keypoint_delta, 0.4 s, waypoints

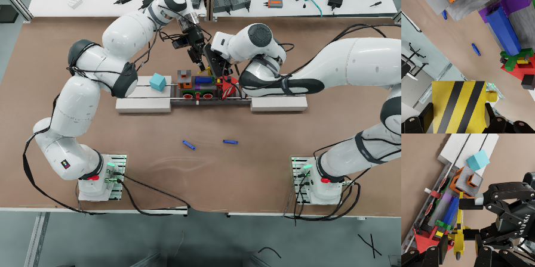R 49 835 640, -31 87 39, -40 -49 78, 42. L 17 871 648, 40 49 -77, 59 51 63, 71. Camera 1157, -2 93 36, 100 2 0

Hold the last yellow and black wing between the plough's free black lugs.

R502503499498496506502500498 L500500501476481474524522525
